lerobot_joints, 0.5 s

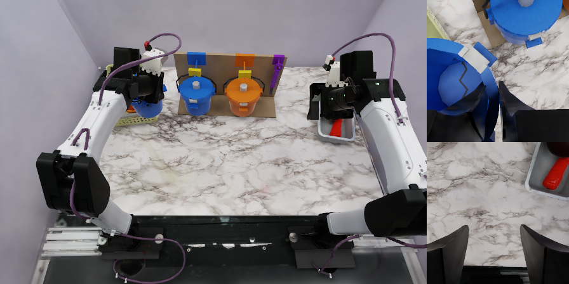R joints 1 81 84 -59 0 0, 328 -295 241, 55 1 -84, 3 -100 0, 66. L joints -7 93 83 -32 15 11, 431 218 225, 68 -34 -65, -43 -90 1, 15. Camera -109 44 852, 49 -1 -87, -1 -100 0
{"right_j1.pos": 1.0, "right_j2.pos": 81.4, "right_j3.pos": 84.3, "right_j4.pos": -59.1, "right_j5.pos": 0.3, "right_j6.pos": -0.2, "right_grip.pos": 74, "left_j1.pos": -7.4, "left_j2.pos": 93.0, "left_j3.pos": 83.0, "left_j4.pos": -31.9, "left_j5.pos": 15.0, "left_j6.pos": 11.4, "left_grip.pos": 17}

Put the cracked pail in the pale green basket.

{"right_j1.pos": 1.0, "right_j2.pos": 81.4, "right_j3.pos": 84.3, "right_j4.pos": -59.1, "right_j5.pos": 0.3, "right_j6.pos": -0.2, "right_grip.pos": 74, "left_j1.pos": 1.1, "left_j2.pos": 103.9, "left_j3.pos": 98.3, "left_j4.pos": -32.5, "left_j5.pos": 23.5, "left_j6.pos": 19.0, "left_grip.pos": 0}
